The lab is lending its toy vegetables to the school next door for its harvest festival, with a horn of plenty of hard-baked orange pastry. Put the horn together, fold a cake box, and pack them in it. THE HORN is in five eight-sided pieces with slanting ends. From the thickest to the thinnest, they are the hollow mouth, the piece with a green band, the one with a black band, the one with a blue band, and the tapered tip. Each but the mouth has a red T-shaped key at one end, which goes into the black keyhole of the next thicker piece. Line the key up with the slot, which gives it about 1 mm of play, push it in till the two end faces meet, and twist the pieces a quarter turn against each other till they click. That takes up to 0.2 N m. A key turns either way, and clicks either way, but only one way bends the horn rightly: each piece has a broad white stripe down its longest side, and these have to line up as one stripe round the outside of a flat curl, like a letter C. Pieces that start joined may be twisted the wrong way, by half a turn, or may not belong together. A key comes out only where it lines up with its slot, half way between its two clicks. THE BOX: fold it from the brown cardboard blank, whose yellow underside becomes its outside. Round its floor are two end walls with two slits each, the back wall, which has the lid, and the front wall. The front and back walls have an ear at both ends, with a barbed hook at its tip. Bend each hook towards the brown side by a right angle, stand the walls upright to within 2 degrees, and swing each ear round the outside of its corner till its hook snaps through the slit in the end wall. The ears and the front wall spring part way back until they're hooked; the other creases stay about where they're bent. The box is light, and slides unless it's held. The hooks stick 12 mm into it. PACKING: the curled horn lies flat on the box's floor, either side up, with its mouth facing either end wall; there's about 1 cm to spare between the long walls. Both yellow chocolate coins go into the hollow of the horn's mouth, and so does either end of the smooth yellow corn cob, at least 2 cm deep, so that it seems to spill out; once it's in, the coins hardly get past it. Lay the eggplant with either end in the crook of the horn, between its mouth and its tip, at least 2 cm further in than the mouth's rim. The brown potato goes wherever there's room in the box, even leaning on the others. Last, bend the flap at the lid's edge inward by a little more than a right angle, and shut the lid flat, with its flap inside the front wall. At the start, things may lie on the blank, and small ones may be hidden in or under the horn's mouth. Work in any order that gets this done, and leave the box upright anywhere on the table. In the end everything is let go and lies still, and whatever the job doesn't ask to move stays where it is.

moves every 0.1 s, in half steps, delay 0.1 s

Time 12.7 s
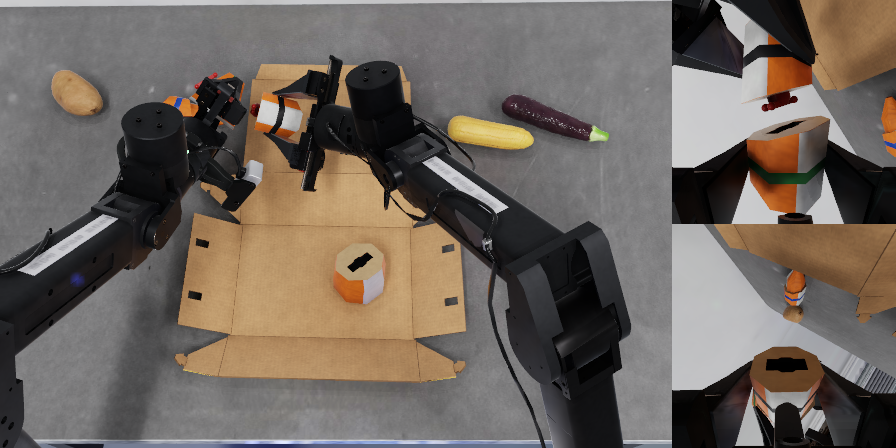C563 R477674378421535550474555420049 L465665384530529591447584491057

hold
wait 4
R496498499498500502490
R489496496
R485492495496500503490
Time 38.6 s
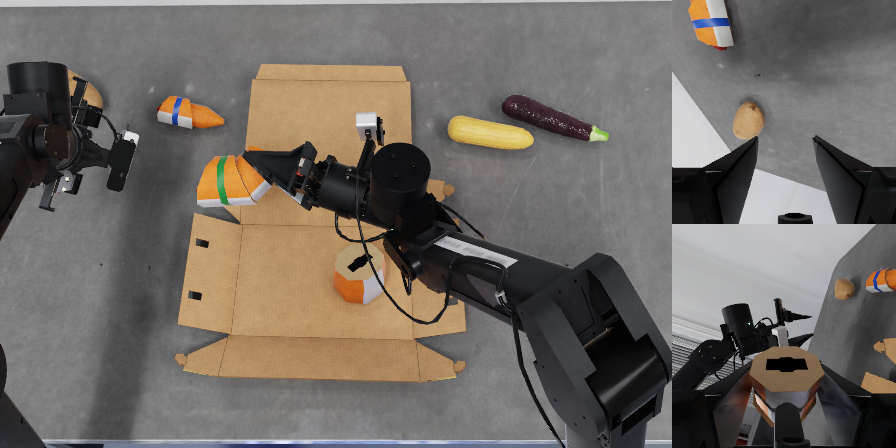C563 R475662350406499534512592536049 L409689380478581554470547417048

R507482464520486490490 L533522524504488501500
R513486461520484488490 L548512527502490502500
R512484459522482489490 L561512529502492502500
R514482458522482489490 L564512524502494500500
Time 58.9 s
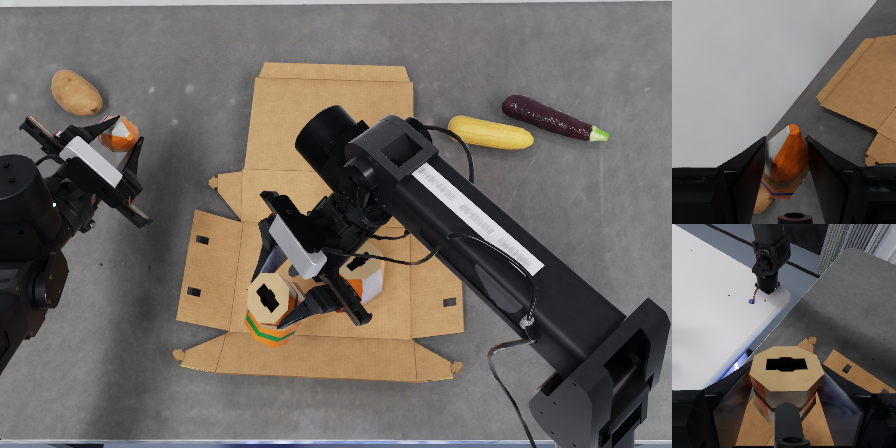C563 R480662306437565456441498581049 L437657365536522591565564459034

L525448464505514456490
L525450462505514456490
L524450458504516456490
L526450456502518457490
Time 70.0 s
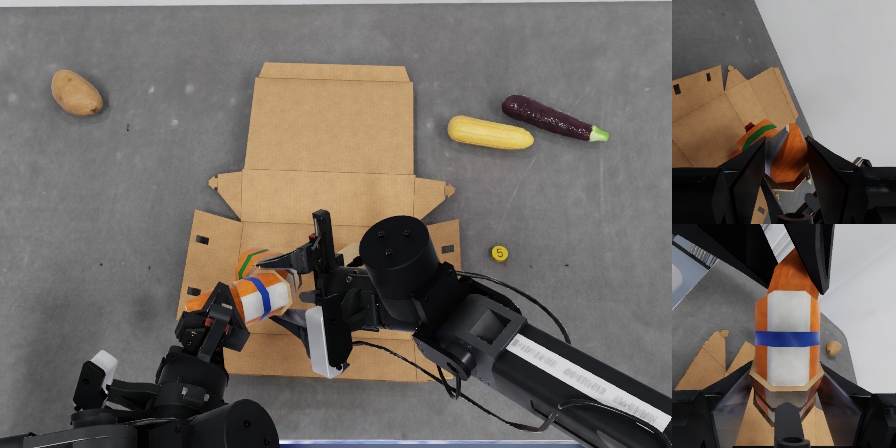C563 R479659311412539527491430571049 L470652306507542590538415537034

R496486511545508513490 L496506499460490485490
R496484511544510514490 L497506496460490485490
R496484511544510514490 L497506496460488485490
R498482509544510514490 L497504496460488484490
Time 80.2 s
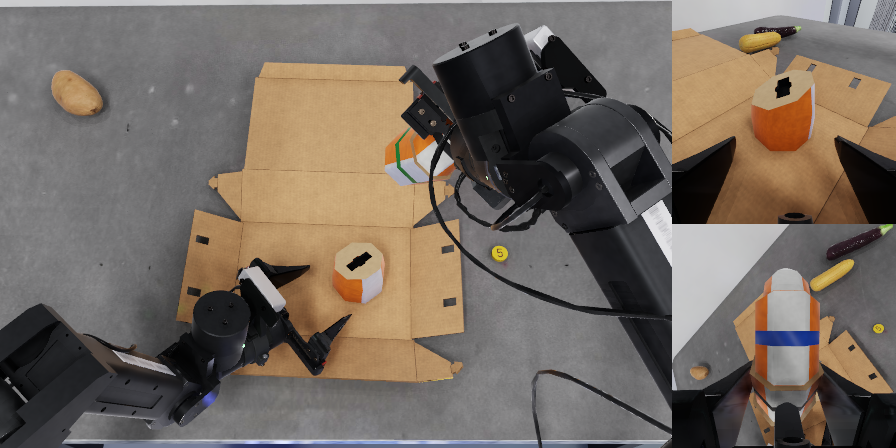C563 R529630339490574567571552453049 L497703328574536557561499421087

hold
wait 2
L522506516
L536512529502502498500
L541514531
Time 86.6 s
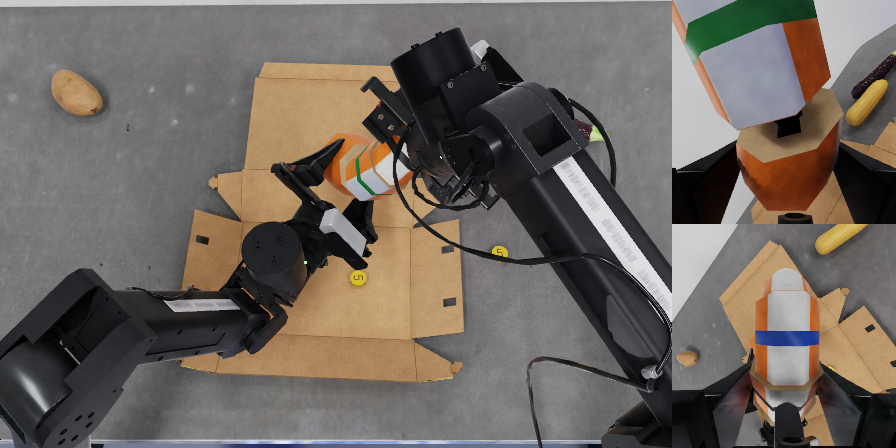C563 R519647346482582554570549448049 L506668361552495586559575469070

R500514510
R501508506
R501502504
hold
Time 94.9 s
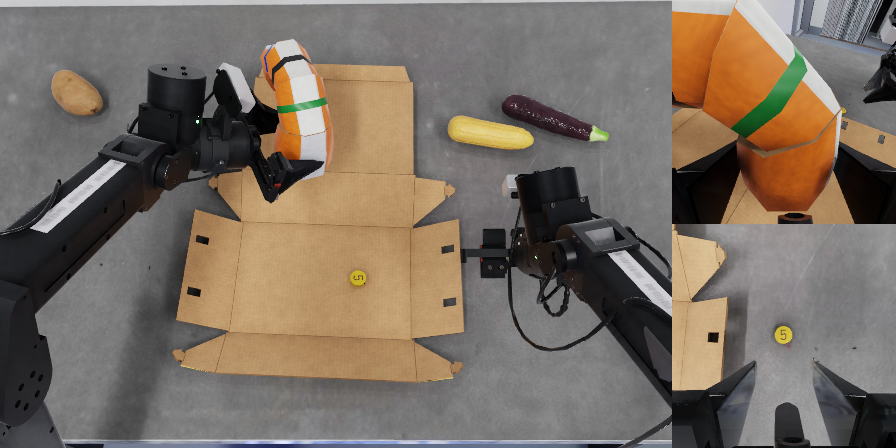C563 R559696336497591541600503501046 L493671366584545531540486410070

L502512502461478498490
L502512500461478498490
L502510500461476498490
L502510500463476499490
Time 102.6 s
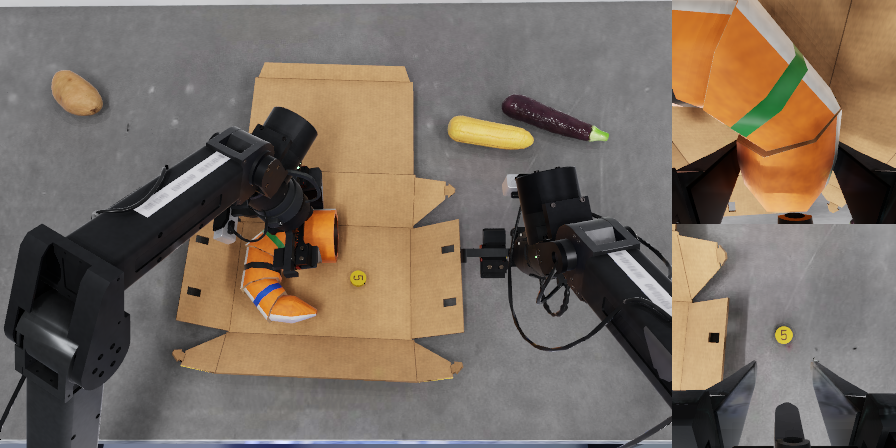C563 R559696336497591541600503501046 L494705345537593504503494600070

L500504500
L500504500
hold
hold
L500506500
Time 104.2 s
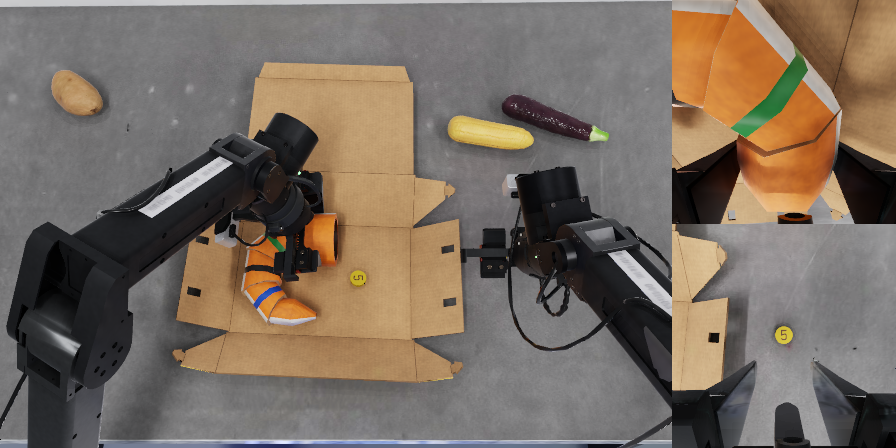C563 R559696337497591542600503501046 L494708345536593504504494600070

R501546526
R500534520
R500526518
R499524515
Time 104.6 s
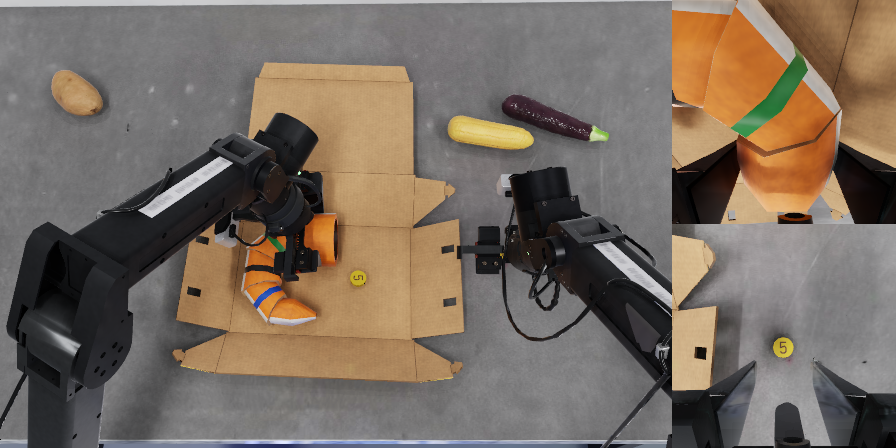C563 R559703341497591542600503501046 L494708345536593504504494600070

R500522512
R500520510
R500518508
R500518508
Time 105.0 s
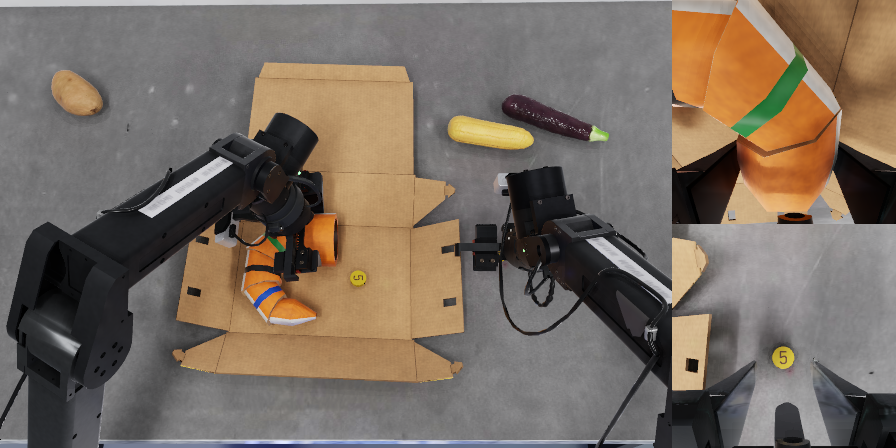C563 R559705342497591542600503501046 L494708345536593504504494600070

R500518508
R500516508
R501510504
R500506502
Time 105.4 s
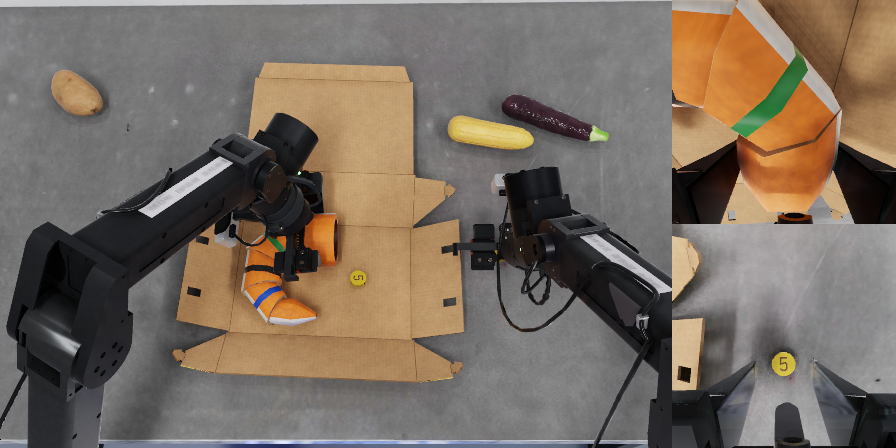C563 R559708344497591541600503501046 L494708345536593504504494600070

R500504502
R500504500
R500506500
R500506500
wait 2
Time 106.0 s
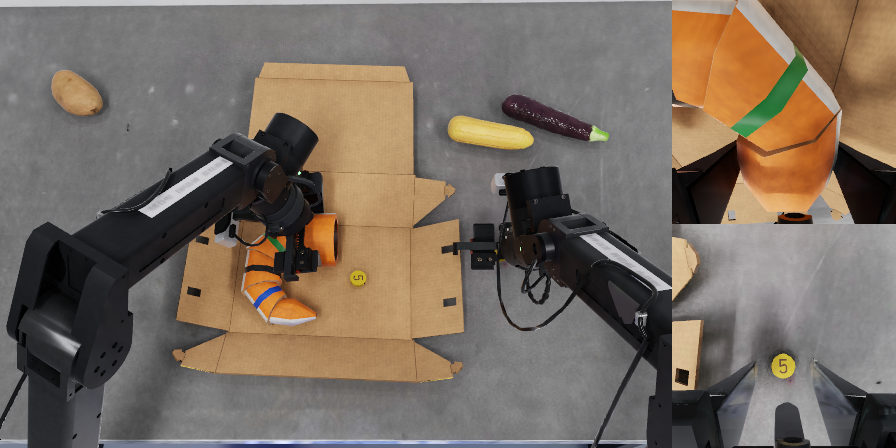C563 R559708344497591541600503501046 L494708345536593504504494600070

R500506498
R500512500
R500514500
R500514500
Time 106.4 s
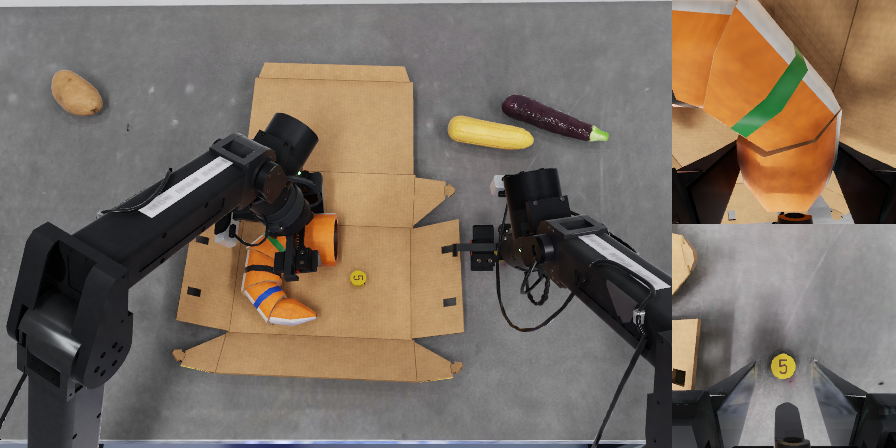C563 R559710344497591541600503501046 L494708345536593504504494600070

R500514500
R500514500
R500514500
R500514500
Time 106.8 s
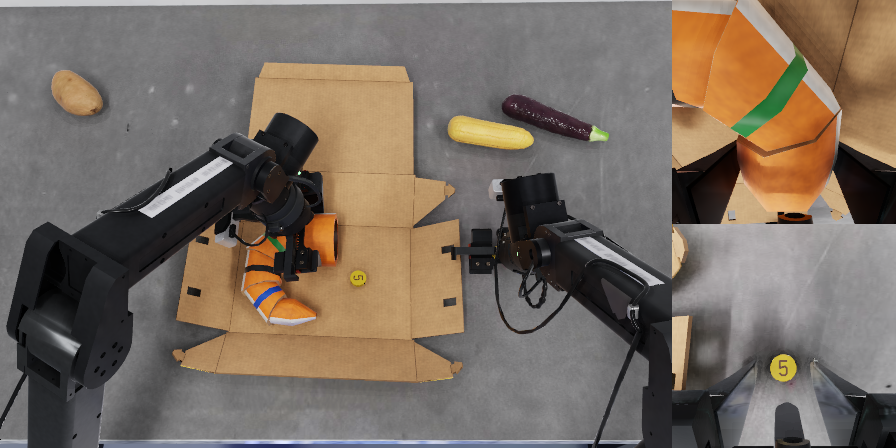C563 R559712344497591542600503501046 L494708345536593504504494600070

R500518498
R500500500500500500500
R500500500
R499504496
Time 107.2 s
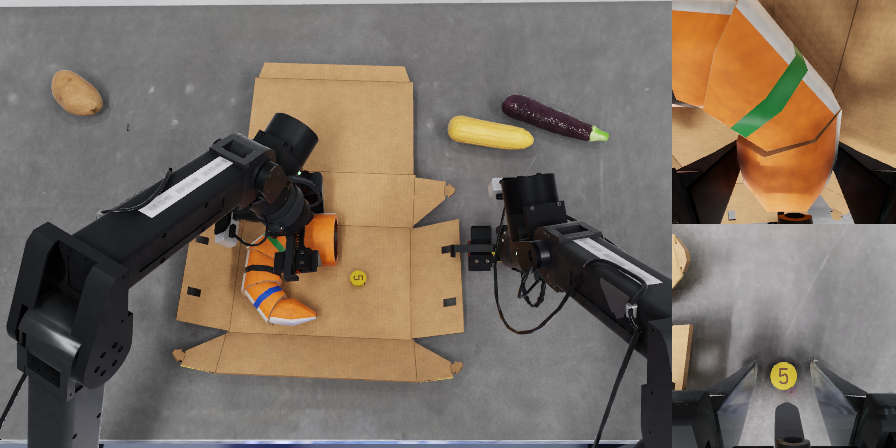C563 R559712346497590544600503501046 L494708345536593504504494600070

hold
R502502489
R501500484496500499500
R501502484
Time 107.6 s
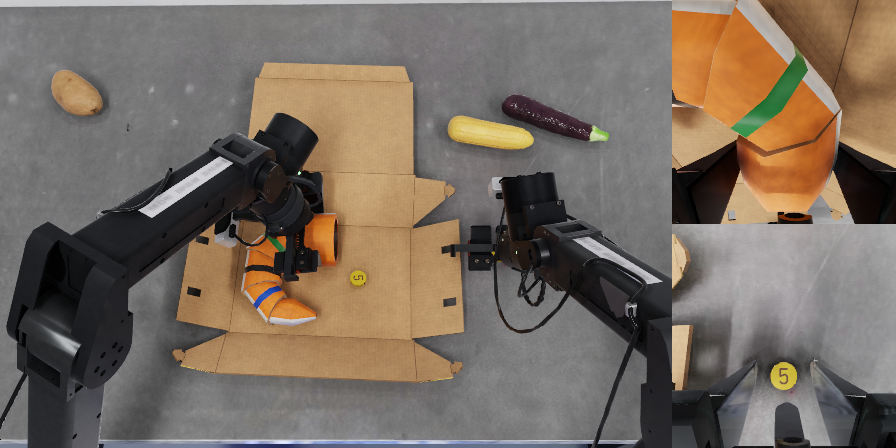C563 R559712345497590543600503501046 L494708345536593504504494600070

R502502487496502499460
R502502491496502499460
R502502491496502499468
R503502493498500498479
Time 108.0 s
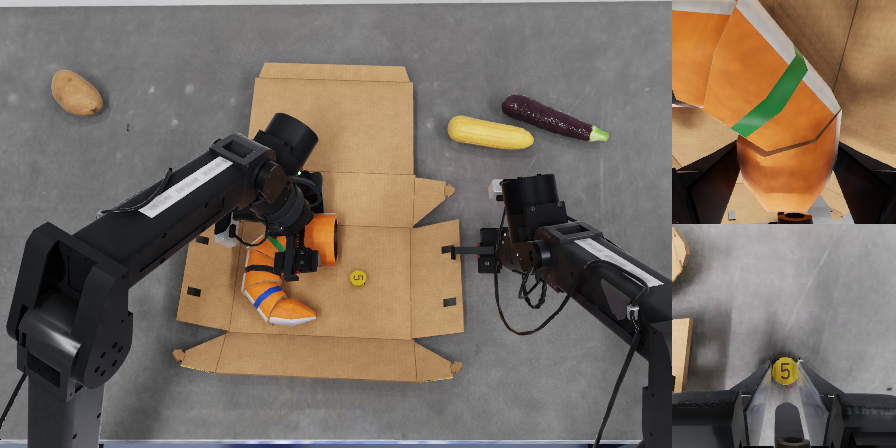C563 R559712344497591542600503501021 L494708345536593504504494600070

R503500493498500498479
R503500493498502498479
R503502495
R502500498
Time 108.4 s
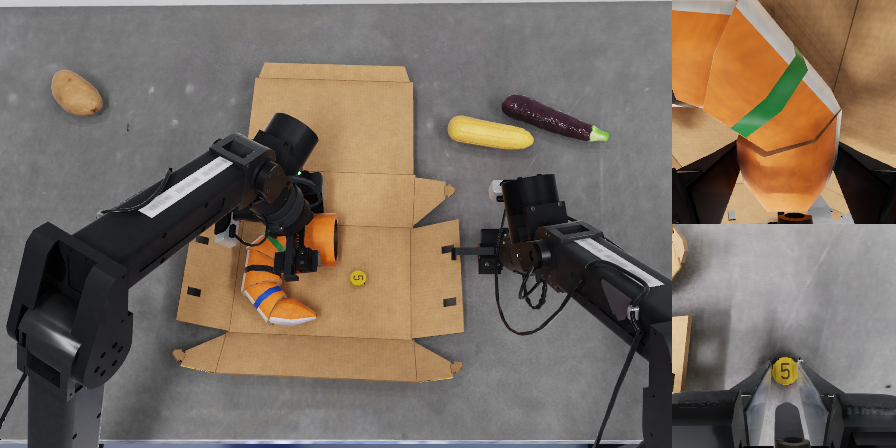C563 R559712344497591542600502501021 L494708345536593504504494600070

hold
hold
hold
hold
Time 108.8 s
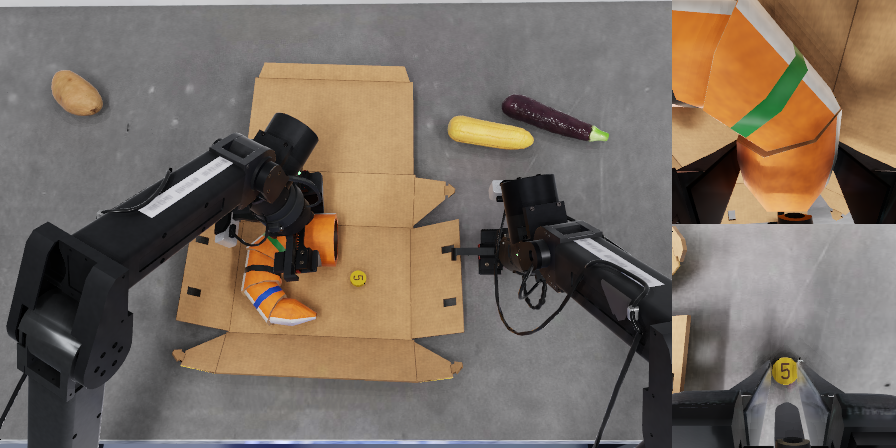C563 R559712344498591542600502501021 L494708345536593504504494600070

R496472499502496502490 L500500500500500500514
R492442500503492504490 L500500500500500500513
R487436507505492505490 L500500500500500500511
R473440509510482510490
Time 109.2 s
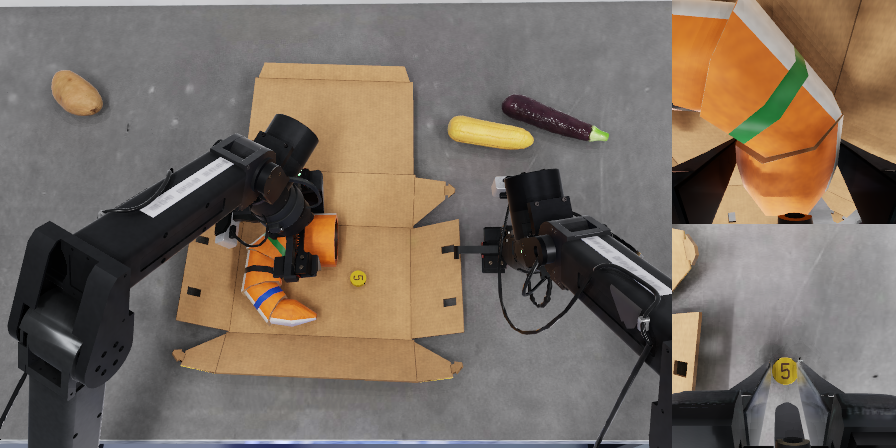C563 R559704344497591542600502502021 L494709345536593504504495600081

R464446503511474512490 L500496502
R456452507515468515490 L486470501
R455464511517470515490 L472444502502502502500
R459474510515472513490 L464430503503502504500
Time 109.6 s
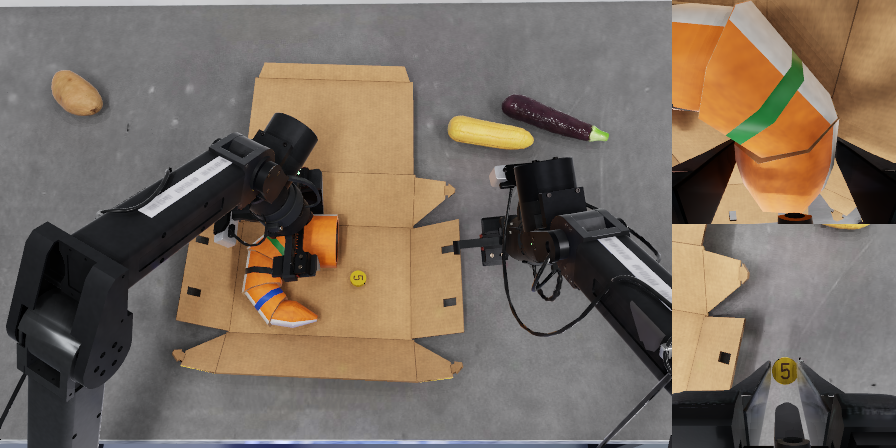C563 R554698343486588545599508515021 L493706345536593504504494600081

R458478513517470513490 L453438509504502509505
R456480513517470515490 L443450511505504515505
R458484513517472515490 L441458512505506517500
R458484513517472515490 L437466521508508519500
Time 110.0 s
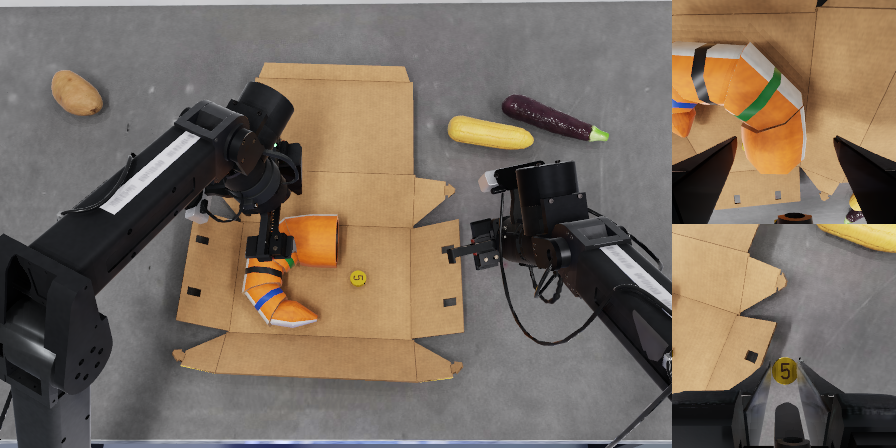C563 R548697343472584547594513533021 L484694348530595507507490599086

R458484513519470515490 L432476528511510522500
R458486513519470515490 L431482530511510522500
R459486510517472515490 L429492535511510524500
R457486511517472515490 L430498538511510524500
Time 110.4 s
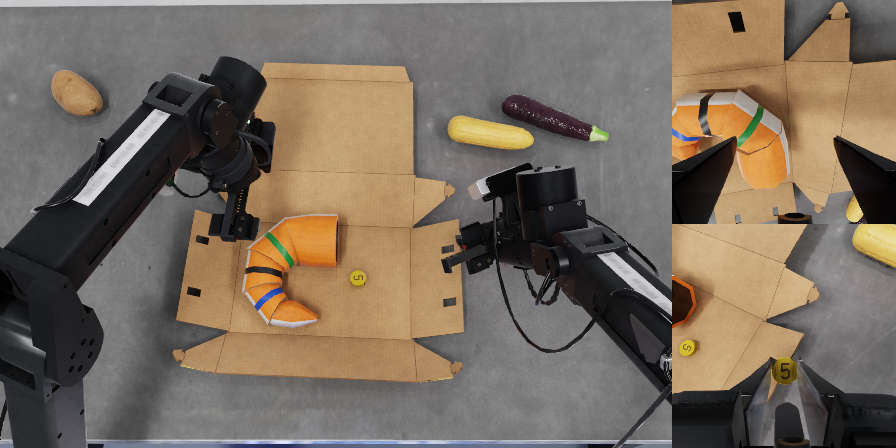C563 R542696344459578547586517548021 L472690354518598512515485598086

R459488510517470515490 L429500541511510524500
R459490510517470515490 L429502543511510524500
R457490509517470515490 L429502545511510524500
R459488508517470515490 L429502545513510524500
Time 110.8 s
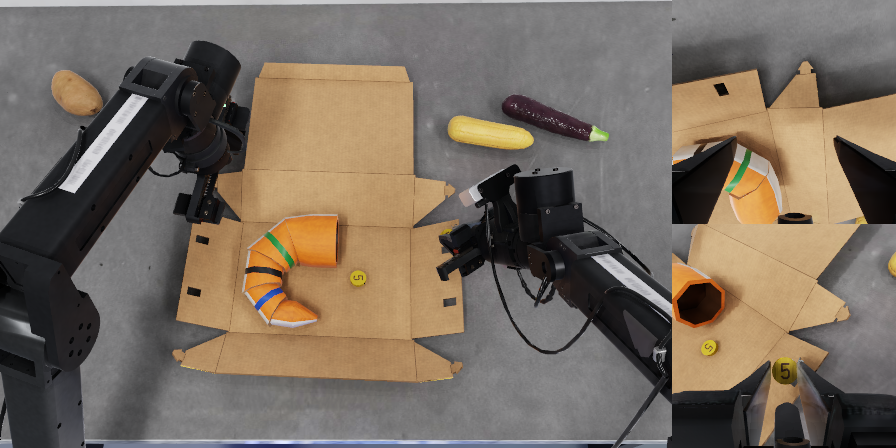C563 R536696344447572545578519560021 L460690361507598518522481596086

R459488508517470515490 L427502545513510524500
R458488506517470515490 L428500549513510524500
R458488506517470515490 L430500549513510526500
R458488504517470515490 L430500549513510526500
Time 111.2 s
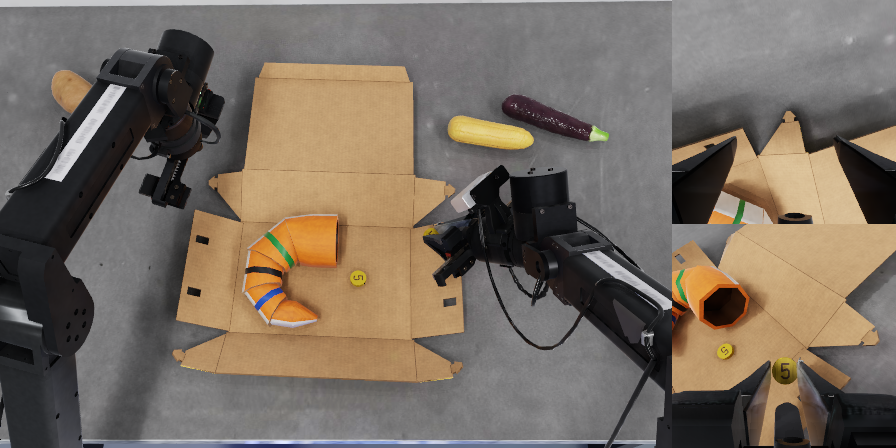C563 R530696344435564540564519574021 L446691370493597525532478592086

R458488504519470515490 L428498549513510526500
R458486506519470515490 L429500551513510524500
R458484506520470516490 L429500551513510524500
R460486504518470517490 L429498551515510524500
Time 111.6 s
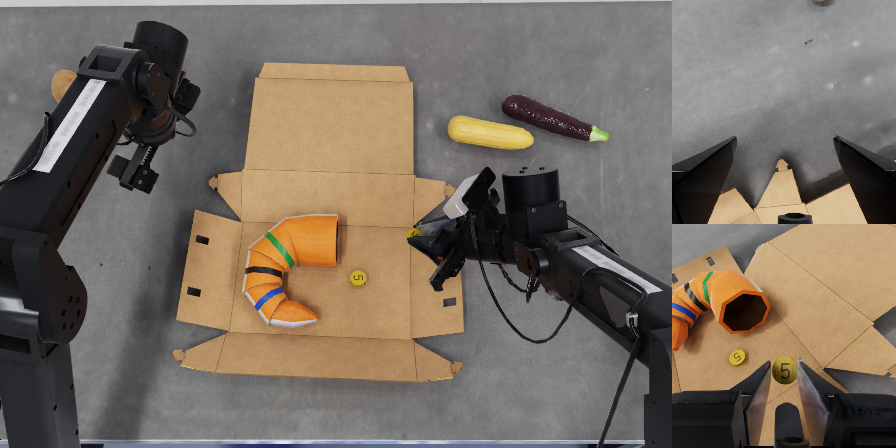C563 R524696345425557534551518584021 L433692378481593532541477588086

R460486502517470515490 L431496551515510525500
R460488502517470515490 L431498551515510525500
R460490502518470517490 L431504551513510526500
R462492502518470517490 L431504553513510524500
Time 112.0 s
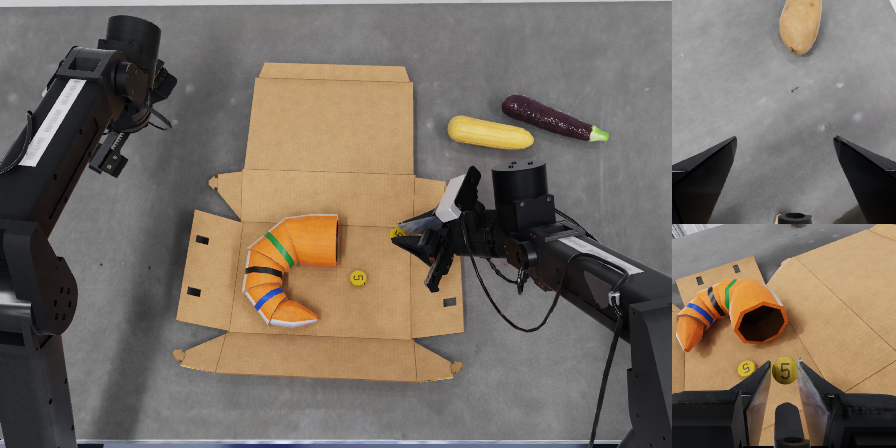C563 R518697345417549525536515592021 L420692387471586542550477584086

R461498500517470515490 L431508555513510524500
R461502500517470515490 L435512554513508522500
R463506499515472515490 L441514551512508520500
R473500499513478514490 L460508535509506515500
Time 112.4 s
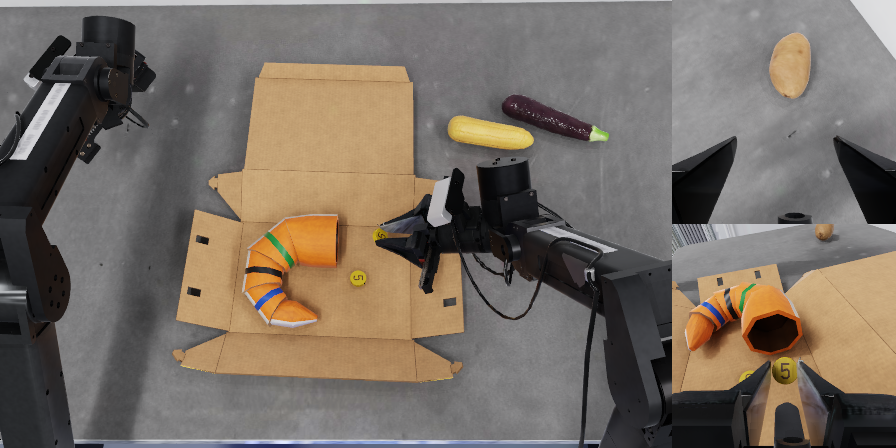C563 R512699345411542515521510597021 L408695396463579549557478579086

R477500498513482512490 L467506531509504513500
R479500498512482510490 L473506530508504511500
R479504498510484510490 L471510530506504509500
R483502497508486511490 L472506524506502509500
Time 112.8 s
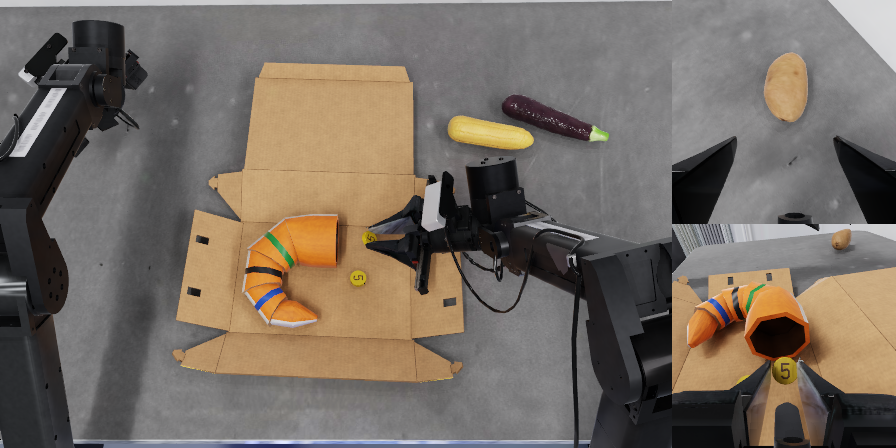C563 R509701345408539509513507599021 L404697401460575552561480576086

R485500497508488509490 L478502521505500507500
R487496498508488509490 L484500520505500507500
R487496498506488509490 L483502518505502505500
R487498496506490509490 L483502516505502505500
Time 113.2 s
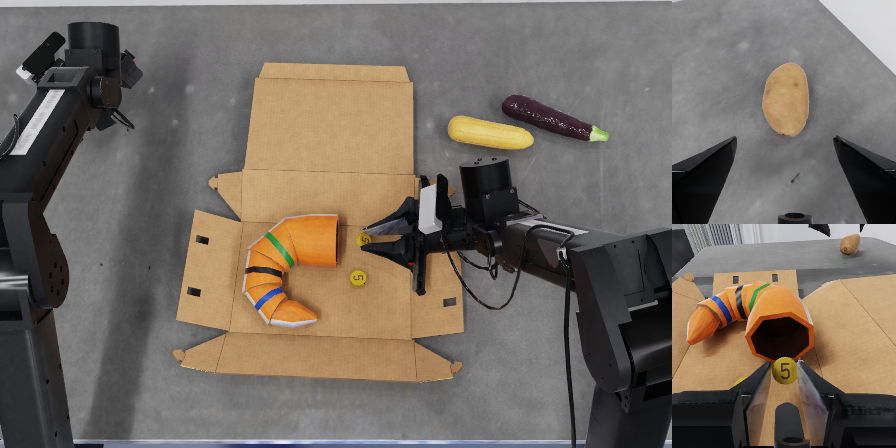C563 R508702345407536506508504600021 L401699403458573554563481575086

R489500496505490507490 L481500516505500505500
R489498496505490507490 L485504515505500503500
R491498498504492507490 L490502510
R493496495501494506490 L493496507
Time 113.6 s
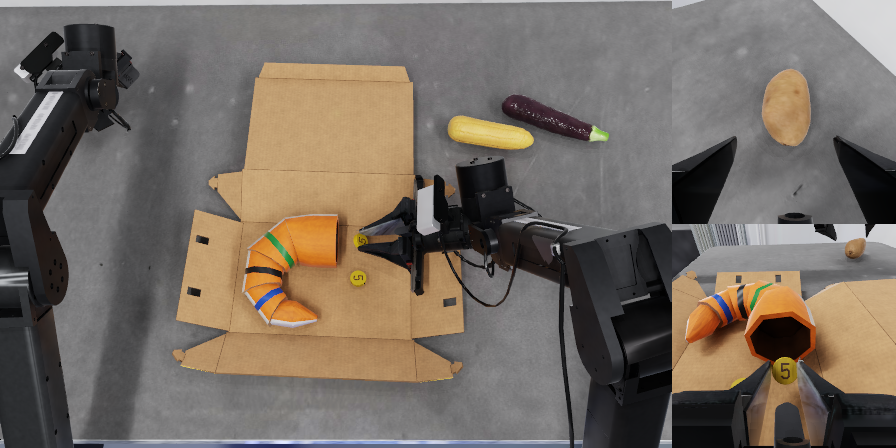C563 R507703345407535504506503600021 L399700405457572555564481575086

R495494497503494505490 L495496507
R495492497503494505490 L495496505
R495494497503494505490 L495496505
R495494497501496506490 L497496505
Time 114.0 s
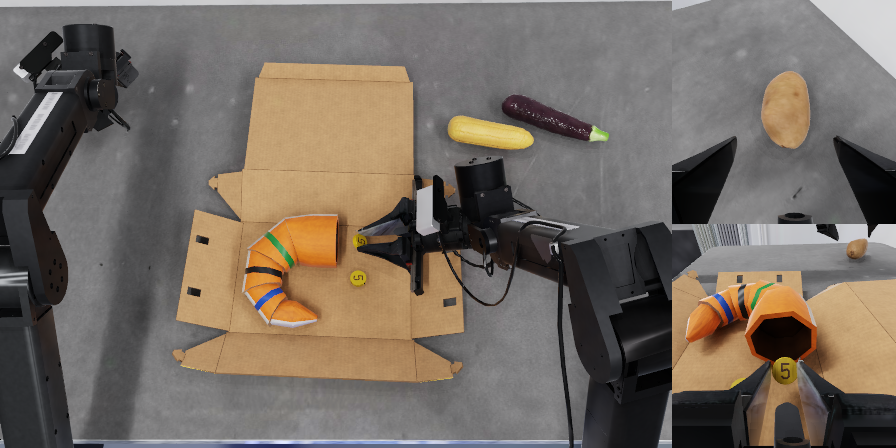C563 R507703345406535503505503600021 L399699405457571555564481574086

R498496498 L497496505
R498496498 L496498503
hold
hold
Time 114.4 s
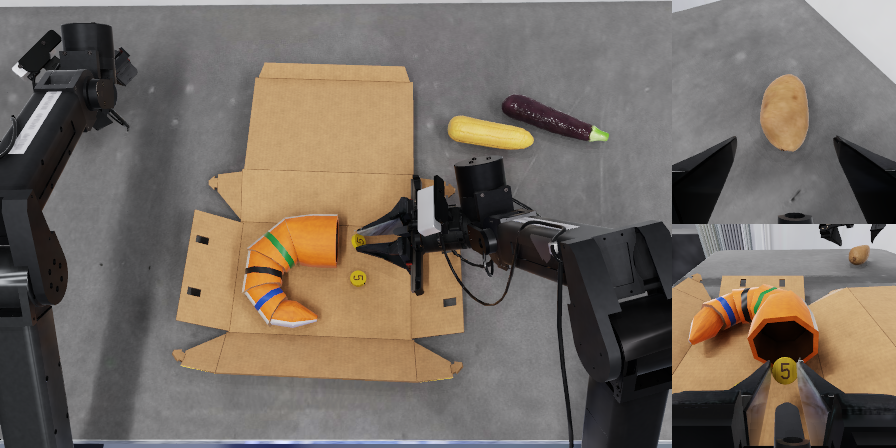C563 R506702345406533503503502600021 L398699406457571556564480574086

hold
hold
R482504500501500504490
R465508501501502506490
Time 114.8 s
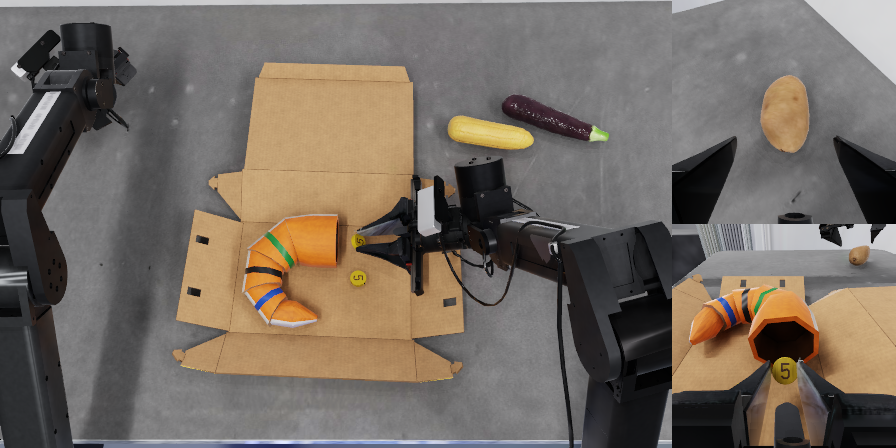C563 R506702345405533503503502600021 L398699406457571556564480574086

R458508502501502506490
R463504507
R480504510
R484504509
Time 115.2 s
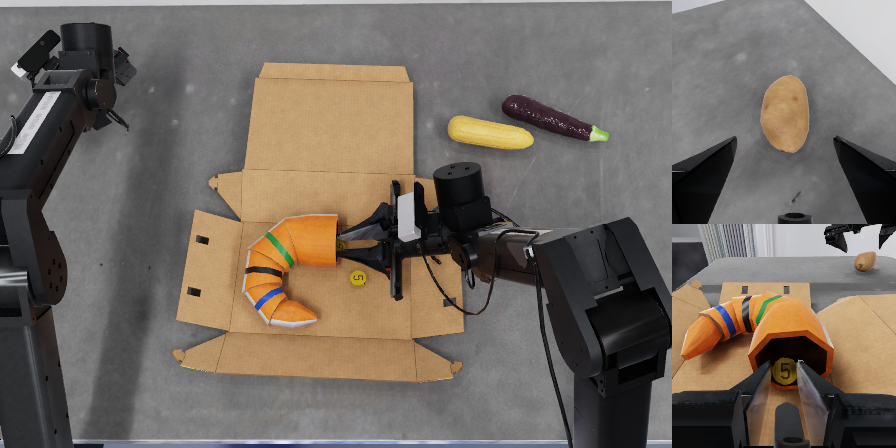C563 R498704344404529501502502600021 L398699406457571556564480574086

R484504509502504500490
R482506510
R487504507
R491502508
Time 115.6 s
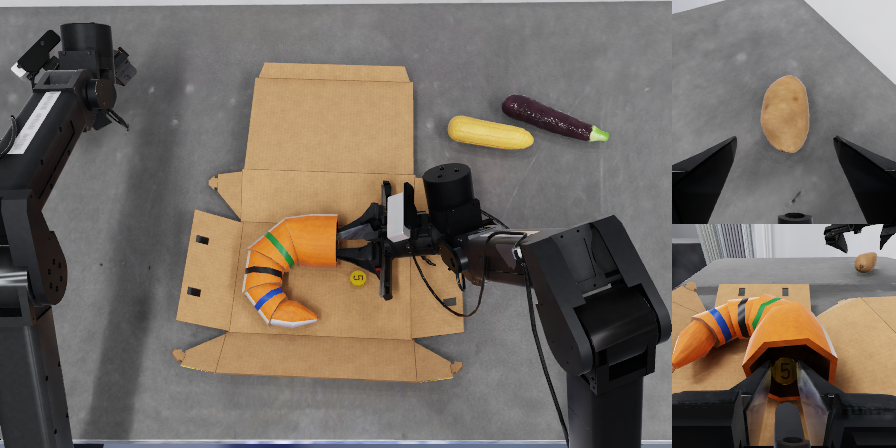C563 R495704344404529502503502600021 L398699406457571556564480574086

R489502508
R485504509
R485506507
R491504508
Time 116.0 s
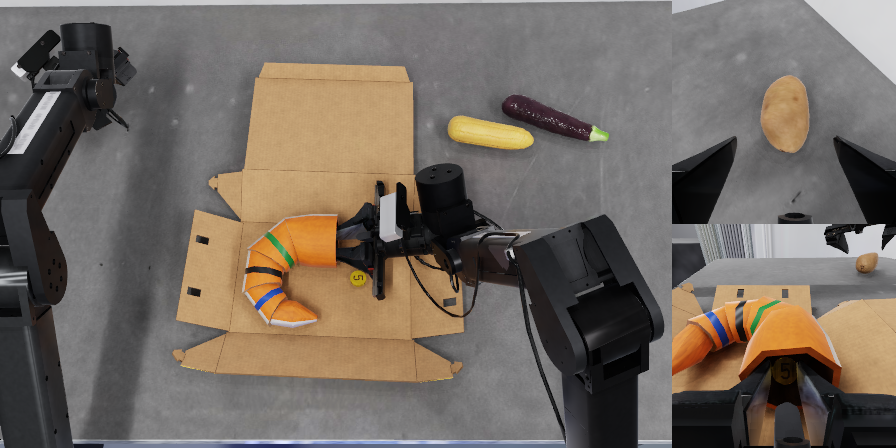C563 R493705345404529502503502600021 L398699406457571556564480574086

R497502507
R499500506
R499502506502502500514
R499502506502502500507
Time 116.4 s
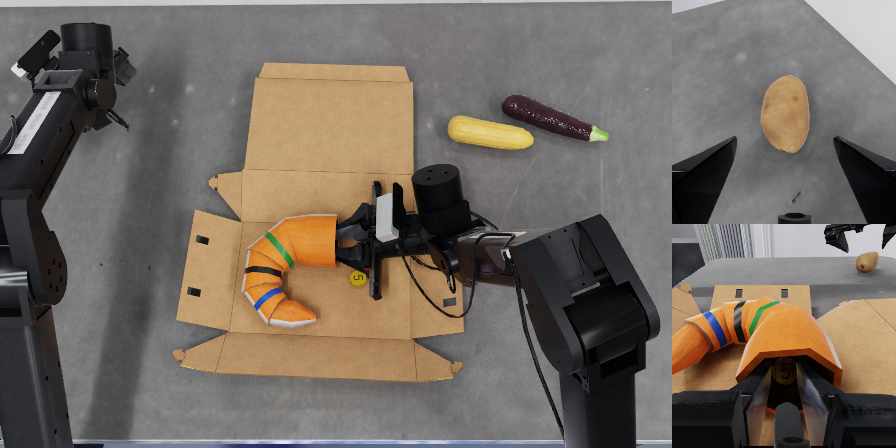C563 R492705345404529502503502600022 L398699406457571556564480575086

R501502506502502500505
R501500504
hold
hold
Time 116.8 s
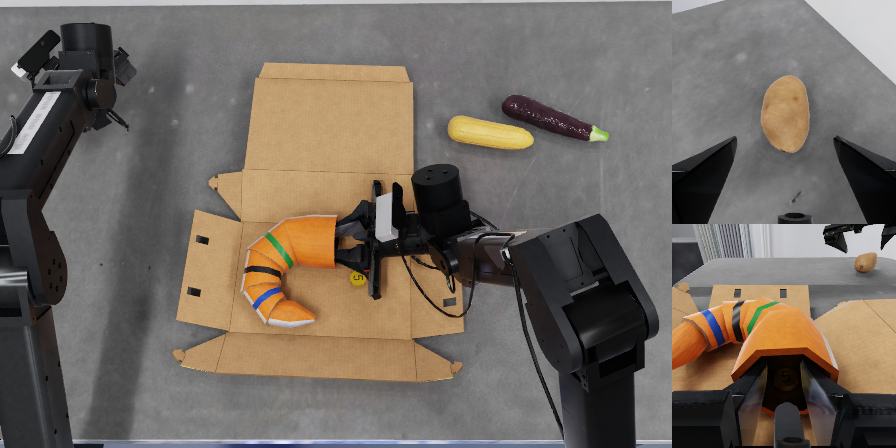C563 R492705345404529503504501600028 L398699406457571556564480575086

hold
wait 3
R526496499
R554492495
R569486488497502496500
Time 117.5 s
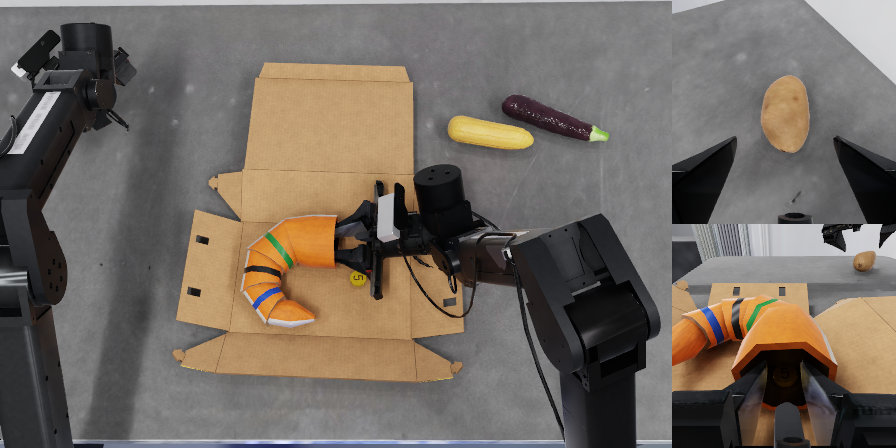C563 R497706345405530504505502600028 L398699406457571556564480575086

R564480485499500494500
R552482473499502484517
R546486464496504478517
R541488461494510471510
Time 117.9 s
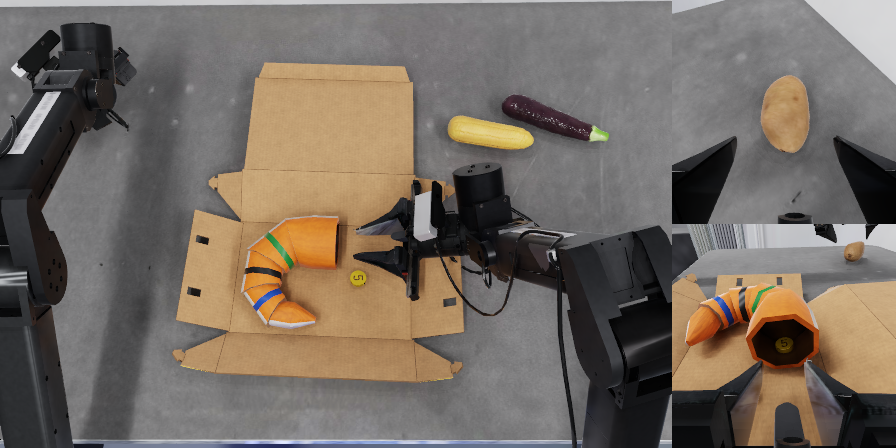C563 R506702343407536507508503600039 L398699406457571556564480575086

R539492460493512465500
R525496473495508476500
R522498475496508478500
R521498473495508476500
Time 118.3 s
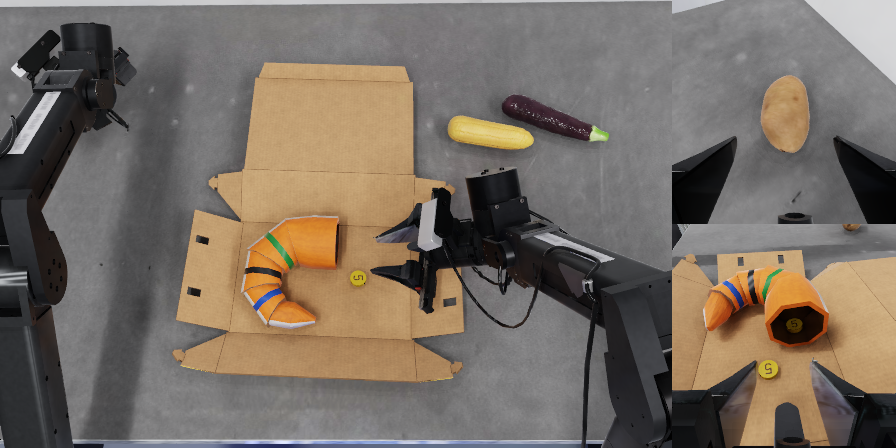C563 R513701337416553511516504599044 L398699406457571556564480575086

R521490473495508476500
R515494481497504486500
R513498481498504488500
R511496484498504488500
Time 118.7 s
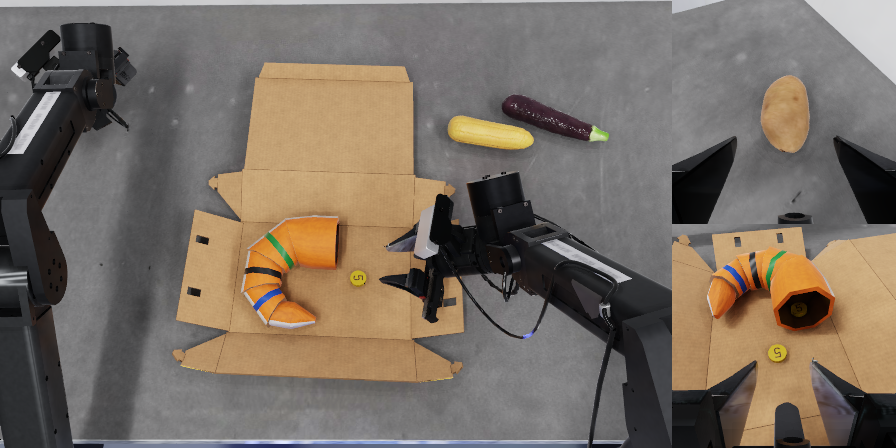C563 R516700334423562514521504598044 L398699406457571556564480575086

R511492484498504488500
R511494484498504488500
R511494484498504488500
R513494483496504489500
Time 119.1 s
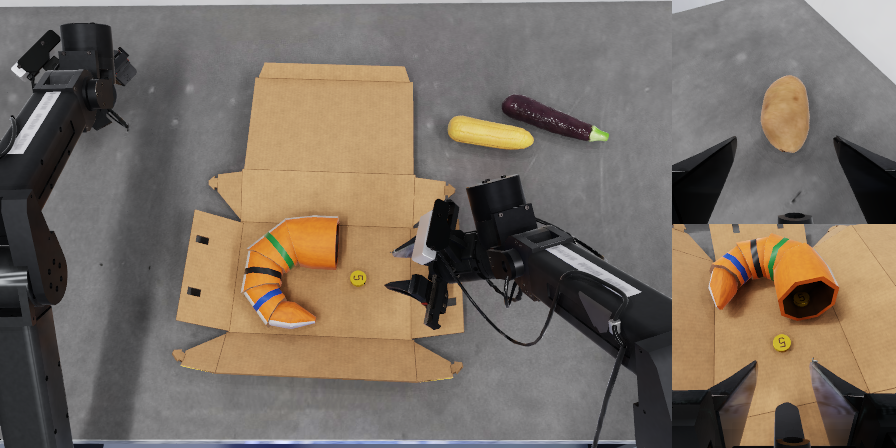C563 R518699332429568516523502597044 L398699406457571556564480575086

R510494488496502493500
R504496491
R501494496
R499492496
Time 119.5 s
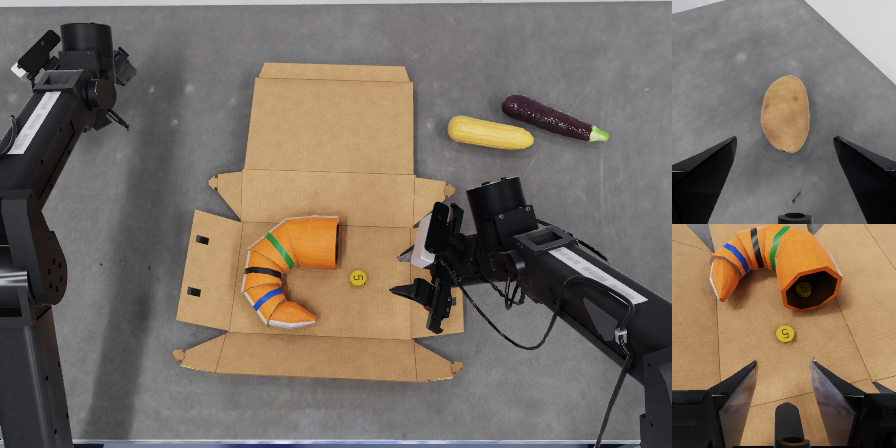C563 R519700331431571515525503597044 L398699406457571556564480575086

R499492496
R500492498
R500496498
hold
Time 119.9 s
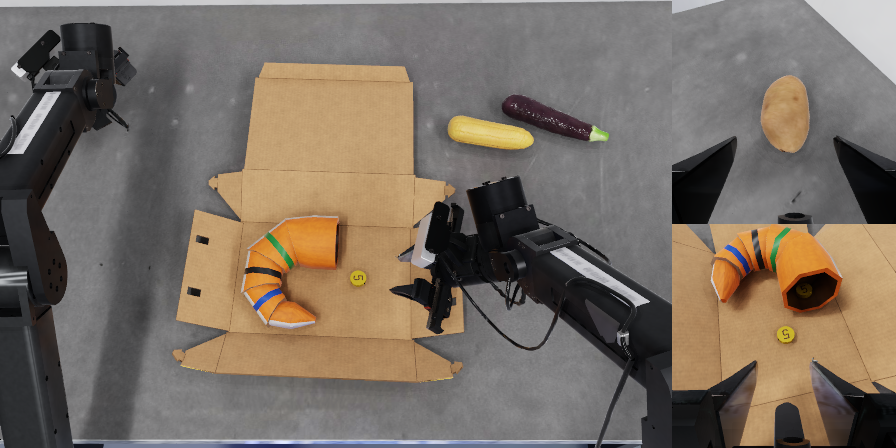C563 R519699331431571515525503597044 L398699406457571556564480575086

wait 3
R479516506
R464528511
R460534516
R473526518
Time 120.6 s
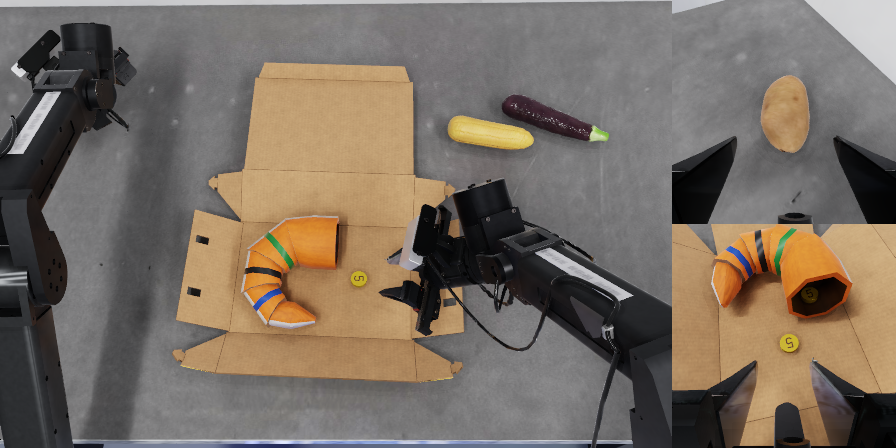C563 R514703331431571514523504597044 L398699406457571556564480575086

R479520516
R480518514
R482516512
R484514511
